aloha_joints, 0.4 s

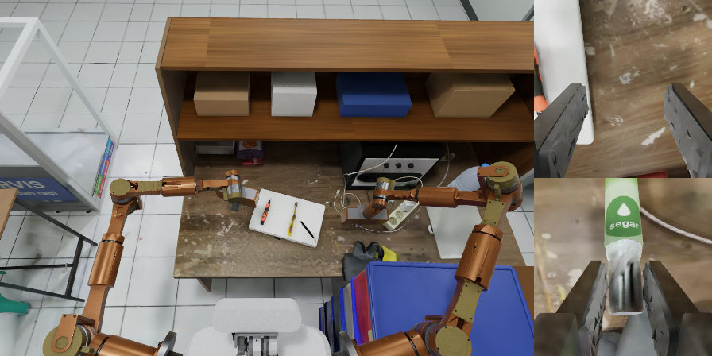R joints 24 43 -35 -100 83 50 73, 464 -401 109, 15 -1 -99, -3 -100 1, 15. L joints -17 76 4 -79 -86 76 115, 533 76 149, 9 -3 -100, 29 96 0, 34. Camera -6 -6 1338, 48 -2 -88, -1 -100 2
[-0.295, 1.320, 0.065, -1.385, -1.509, 1.319, 2.008, 0.40, 0.421, 0.749, -0.603, -1.744, 1.449, 0.868, 1.278, 0.18]

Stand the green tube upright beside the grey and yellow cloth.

[-0.290, 1.322, 0.066, -1.382, -1.513, 1.317, 2.012, 0.39, 0.381, 0.756, -0.561, -1.649, 1.667, 0.919, 1.147, 0.00]
